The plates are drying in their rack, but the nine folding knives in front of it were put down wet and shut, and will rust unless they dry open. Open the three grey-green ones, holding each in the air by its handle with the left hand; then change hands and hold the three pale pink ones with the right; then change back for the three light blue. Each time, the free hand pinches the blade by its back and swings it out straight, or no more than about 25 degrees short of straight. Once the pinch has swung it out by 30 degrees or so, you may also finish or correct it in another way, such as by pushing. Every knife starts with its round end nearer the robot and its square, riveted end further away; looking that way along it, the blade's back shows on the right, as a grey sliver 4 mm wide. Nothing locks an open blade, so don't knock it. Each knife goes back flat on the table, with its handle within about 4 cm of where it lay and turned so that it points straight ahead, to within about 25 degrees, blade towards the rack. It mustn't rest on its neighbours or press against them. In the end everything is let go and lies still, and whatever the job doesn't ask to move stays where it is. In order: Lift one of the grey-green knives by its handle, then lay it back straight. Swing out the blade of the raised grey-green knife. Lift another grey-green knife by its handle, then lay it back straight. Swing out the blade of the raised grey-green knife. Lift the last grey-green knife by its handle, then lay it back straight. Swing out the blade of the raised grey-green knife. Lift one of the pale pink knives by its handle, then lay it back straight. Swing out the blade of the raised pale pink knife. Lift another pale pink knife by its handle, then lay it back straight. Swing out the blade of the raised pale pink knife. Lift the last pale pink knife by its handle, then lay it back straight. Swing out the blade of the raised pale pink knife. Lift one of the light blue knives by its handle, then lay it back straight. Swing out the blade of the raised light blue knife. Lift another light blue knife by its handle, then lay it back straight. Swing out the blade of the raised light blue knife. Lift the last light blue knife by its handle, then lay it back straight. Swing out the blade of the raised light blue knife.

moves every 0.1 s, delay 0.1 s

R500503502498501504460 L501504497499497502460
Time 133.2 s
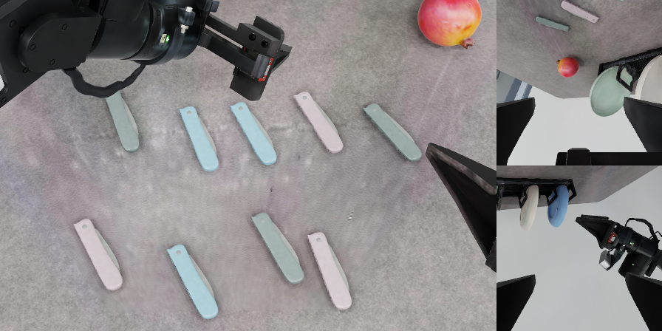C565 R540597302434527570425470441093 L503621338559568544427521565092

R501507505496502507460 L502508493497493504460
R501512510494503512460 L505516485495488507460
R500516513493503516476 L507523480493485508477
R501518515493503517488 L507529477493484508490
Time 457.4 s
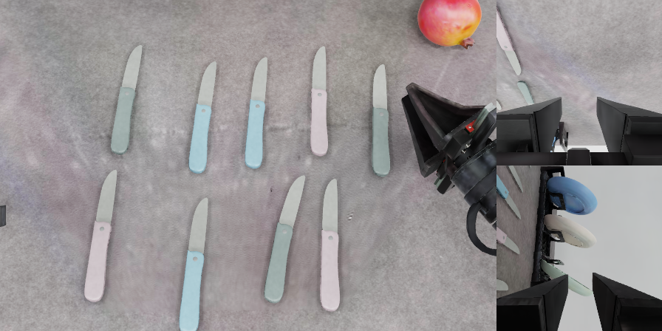C565 R544645336443502582500400502024 L431649307501586550400500502035

hold
hold
hold
hold
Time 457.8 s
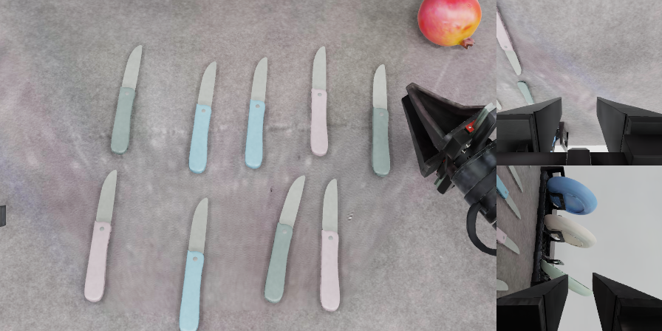C565 R544645336443502582500400502024 L431649307501586550400500502035

hold
hold
hold
hold
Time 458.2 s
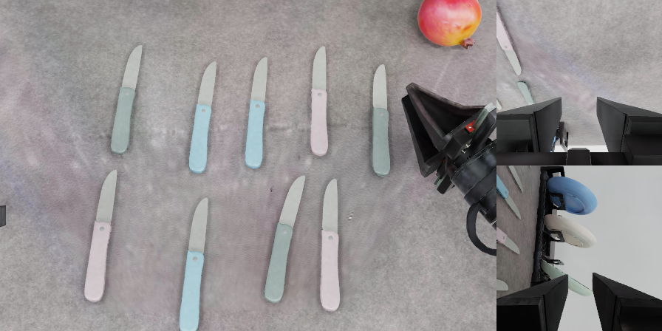C565 R544645336443502582500400502024 L431649307501586550400500502035

done
